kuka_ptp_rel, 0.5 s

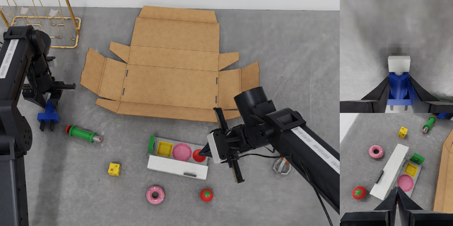R joints 21 88 63 -46 -35 -81, 267 -91 125, 0 63 -78, 95 25 20, 0. L joints 4 149 138 -91 -1 4, 444 336 19, -23 0 -97, 0 -100 0, 26. Camera 1 -3 853, 45 -1 -89, 1 -100 1

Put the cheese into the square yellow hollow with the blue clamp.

R: PTP_REL {A1 -0.04, A2 0.13, A3 0.06, A4 0.01, A5 -0.20, A6 0.19}
L: PTP_REL {A1 0.21, A2 -16.73, A3 -20.02, A4 9.69, A5 6.63, A6 9.31}
L: GRIP(0.0)
